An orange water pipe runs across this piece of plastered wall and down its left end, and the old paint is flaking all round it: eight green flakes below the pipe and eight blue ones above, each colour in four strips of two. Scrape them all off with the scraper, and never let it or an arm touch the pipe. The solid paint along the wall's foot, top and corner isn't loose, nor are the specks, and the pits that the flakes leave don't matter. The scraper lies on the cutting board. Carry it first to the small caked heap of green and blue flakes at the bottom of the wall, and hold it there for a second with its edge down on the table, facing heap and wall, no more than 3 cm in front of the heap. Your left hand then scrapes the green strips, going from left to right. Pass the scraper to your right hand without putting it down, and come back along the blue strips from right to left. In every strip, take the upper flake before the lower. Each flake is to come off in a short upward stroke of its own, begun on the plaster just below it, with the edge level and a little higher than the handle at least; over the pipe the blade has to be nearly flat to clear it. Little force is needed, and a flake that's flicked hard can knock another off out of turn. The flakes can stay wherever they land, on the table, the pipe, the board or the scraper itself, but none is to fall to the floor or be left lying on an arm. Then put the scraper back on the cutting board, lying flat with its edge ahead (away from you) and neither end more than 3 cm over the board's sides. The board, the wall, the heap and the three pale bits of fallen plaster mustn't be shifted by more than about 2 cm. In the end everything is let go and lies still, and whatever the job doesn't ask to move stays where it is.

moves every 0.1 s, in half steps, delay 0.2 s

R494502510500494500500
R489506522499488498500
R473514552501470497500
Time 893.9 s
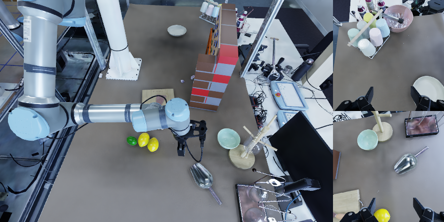C554 R532684339515599506489507401088 L562678735526597498486502401087

R461520581500456496500
R441530618501434493500
R427538646502420490500
R414544666502408490500
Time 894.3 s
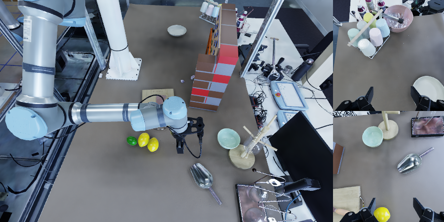C554 R529686344515599507499507400088 L562678735526597498486502401087

R407546678502400490500
R404548685502398490500
R403550687502396490500
R403554687503394487500
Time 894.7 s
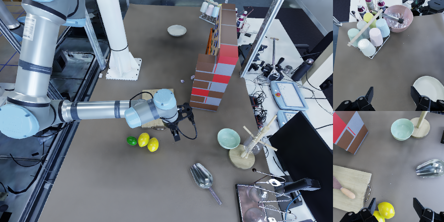C554 R520691362515598513535507407088 L562678735526597498486502401087

R401556688503394487500
R401564688503394487500
R400570686503394487500
R407574674502404490500
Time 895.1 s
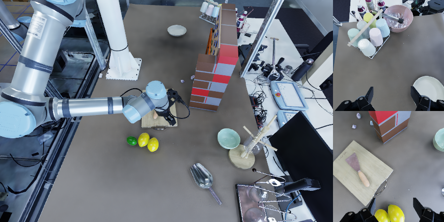C554 R508698385512597520572505431088 L562678735526597498486502401087

R415576658502412490500
R432566625503430492500
R447556595502448495500
R467536562503466496500
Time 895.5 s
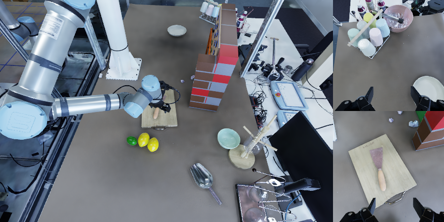C554 R498707406508597524594501465088 L562678735526597498486502401087

R482522539501480497500
R490512521502490499500
R497506511
R498504505
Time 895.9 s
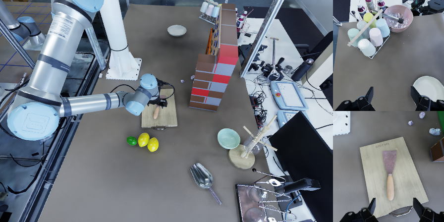C554 R493712415505596526598500482088 L562678735526597498486502401087

hold
hold
hold
hold
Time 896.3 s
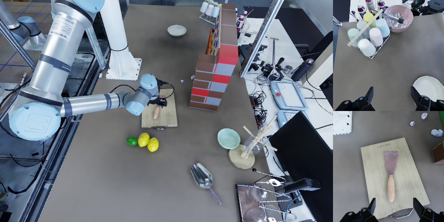C554 R492713416505596527599500483088 L562678735526597498486502401087

hold
R499508498500500500464
R499516498500500500464
R496544497500500500464
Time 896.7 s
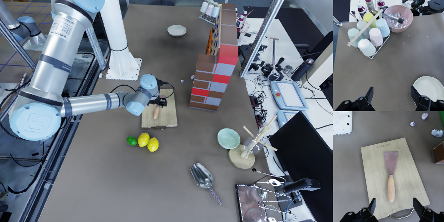C554 R492713416505596527599500483088 L562678735526597498486502401087

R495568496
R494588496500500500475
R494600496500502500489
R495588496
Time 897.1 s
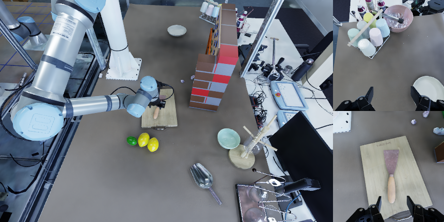C554 R492717416505596527599500483057 L562678735526597498486502401087

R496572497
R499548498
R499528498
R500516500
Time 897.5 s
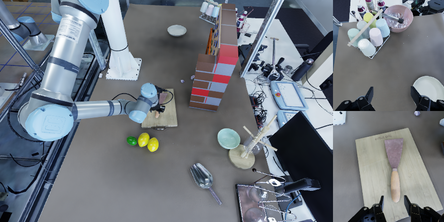C554 R491728415505596527599500483052 L562678735526597498486502401087

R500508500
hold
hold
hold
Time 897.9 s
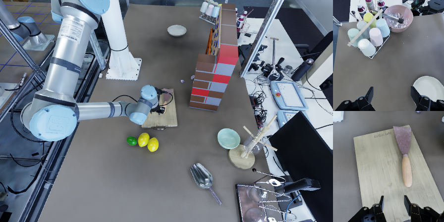C554 R491731415505596527599500483052 L562678735526597498486502401087

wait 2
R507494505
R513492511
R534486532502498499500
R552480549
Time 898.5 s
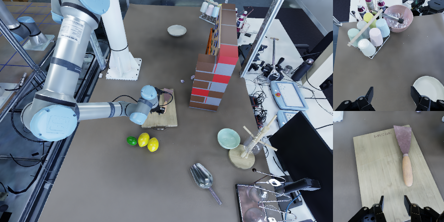C554 R491731415505596527598500483052 L562678735526597498486502401087

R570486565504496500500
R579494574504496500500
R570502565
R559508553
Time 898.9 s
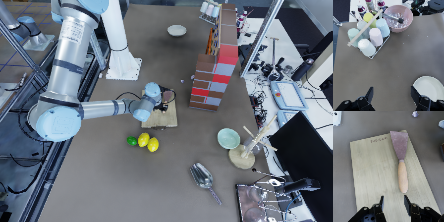C554 R497729420505596528599500483052 L562678735526597498486502401087

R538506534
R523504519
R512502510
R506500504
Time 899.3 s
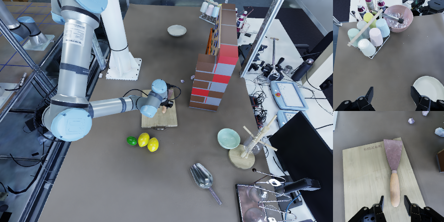C554 R504730427505596529599500484052 L562678735526597498486502401087

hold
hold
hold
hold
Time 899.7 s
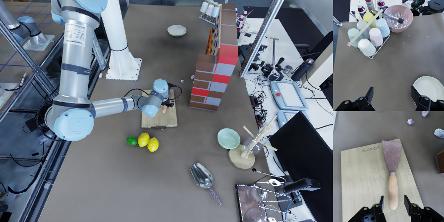C554 R505730428505596529599500485052 L562678735526597498486502401087

hold
R499508498
R499514498502500499500
R499528498504498498500
R500540500506498499500
R500542500
R500542500
